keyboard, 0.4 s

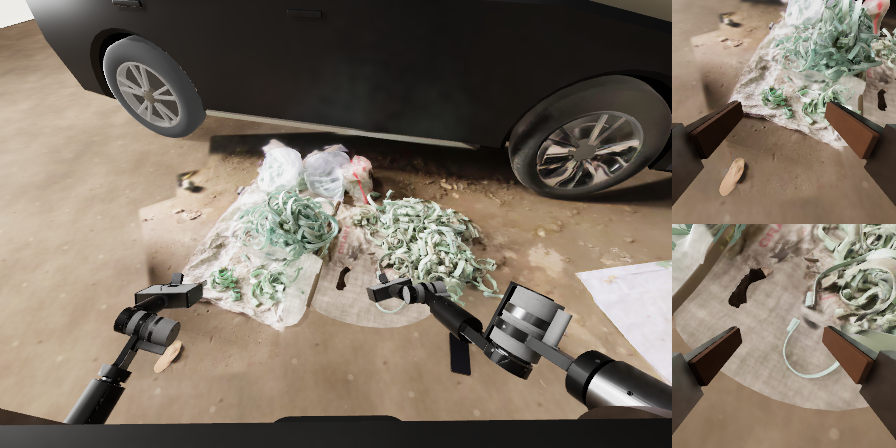R 160 1014 579, -17 81 55, 95 -1 31, 74. L -469 818 481, -1 69 72, 100 -1 2, 74. Base. Camera 1163, -1 74 67, 100 1 0

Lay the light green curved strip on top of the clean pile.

R> a1 f20 s2 L> a1 f3
